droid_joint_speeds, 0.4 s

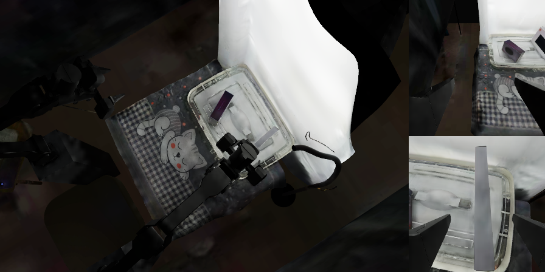R joints 10 141 131 -40 0 1, 621 -136 105, 63 11 -77, 17 -99 -1, 86. L joints -1 70 74 -43 0 0, 358 245 277, 77 -1 -64, -1 -100 0, 85. Camera 413 -182 1284, 9 14 -99, 85 -52 0

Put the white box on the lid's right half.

[0.00, -0.44, -0.02, -0.42, 0.00, 0.00, 0.00, 0.00, 0.00, 0.00, 0.00, 0.00, 0.00, 0.01]
